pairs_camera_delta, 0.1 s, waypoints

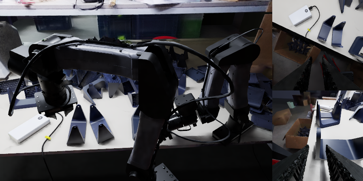R 45 165 767, -92 36 18, -6 -57 82, 46. L -236 73 595, -18 61 77, 88 -24 40, 28. Camera 616, 0 -82 -57

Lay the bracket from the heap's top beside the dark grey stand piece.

R: position x=+27 y=-15 z=-7 rotation rx=-0.3 ry=-1.4 rz=+1.9 grip=-1 | L: position x=-11 y=-31 z=+49 rotation rx=+7.0 ry=+4.0 rz=+7.0 grip=-1
